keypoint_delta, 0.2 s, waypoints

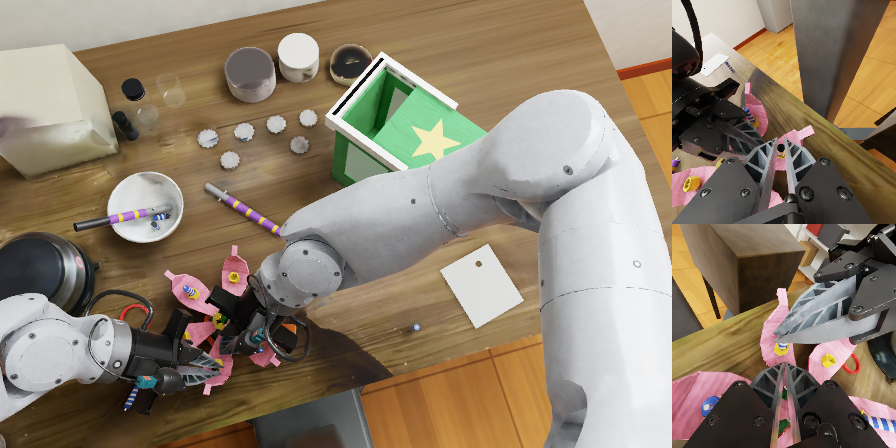R -134 829 45, -56 70 -44, -81 -35 48, 0. L -145 811 19, 68 73 -9, -38 25 -89, 8. Camera 870, 4 96 28, 100 -4 0

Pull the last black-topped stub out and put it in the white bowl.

R499502501504503498497499502 L500496499503498508497502494
